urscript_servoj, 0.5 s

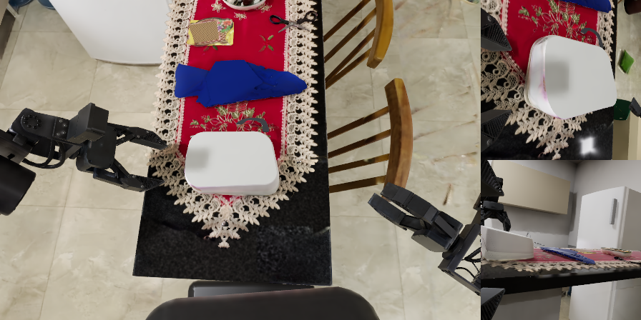R joints 30 -24 -36 -111 -107 71 17, 314 -229 67, 61 79 -7, 5 -13 -99, 103. L joints -7 63 -10 -121 21 28 -71, 367 189 50, 1 -70 -71, -100 -1 0, 74. Camera 150 0 700, 33 4 -94, 1 -100 -3
servoj([0.5213, -0.4222, -0.6271, -1.9408, -1.8662, 1.2478, 0.2929]) # right
rq_move(0) # right
servoj([-0.1294, 1.1077, -0.1721, -2.1095, 0.3688, 0.4847, -1.2316]) # left
rq_move(72) # left

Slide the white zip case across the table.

servoj([0.4775, -0.4634, -0.5342, -1.8565, -1.8658, 1.2303, 0.3357]) # right
servoj([-0.2435, 1.0028, -0.3188, -2.1024, 0.2841, 0.5428, -1.2190]) # left
